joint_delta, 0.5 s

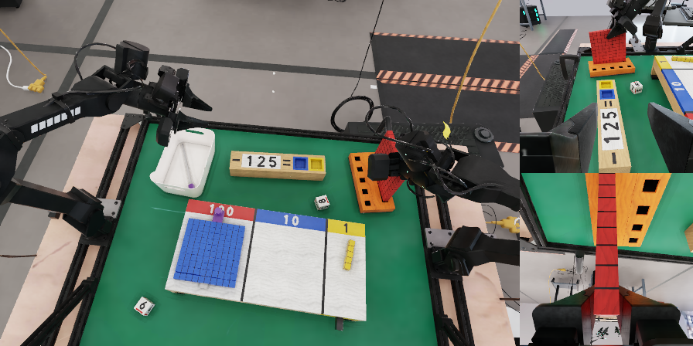R joints -36 61 40 -37 29 35, 220 -302 142, 67 9 -73, -16 99 -2, 14. L joints 63 77 54 -15 59 34, 230 178 244, -3 -95 -31, -100 3 0, 39. Camera -198 21 824, 45 3 -89, 9 -100 2

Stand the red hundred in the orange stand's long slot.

R530477460530535518486 L500500500500500500501
